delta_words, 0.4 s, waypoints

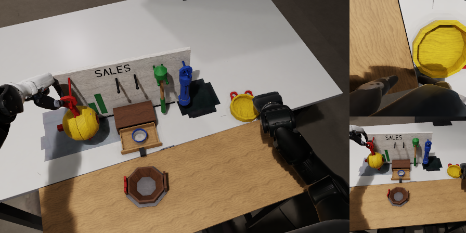R 282 807 468, -1 100 6, -9 -6 99, 28, tips -31 84 170, -32 135 177, -32 98 117, -52 101 114, -69 103 109. L -285 611 400, 32 94 10, -20 -4 98, 7, tips -7 95 171, -7 128 182, 6 98 122, 25 101 123, 44 103 122. Camera 862, 0 87 50, 100 0 0

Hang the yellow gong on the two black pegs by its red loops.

R right 0 tipaway 0 open 6t500500500i500500500 L right 3 down 9 away 2 cw 1 close 7t500500500i500499500
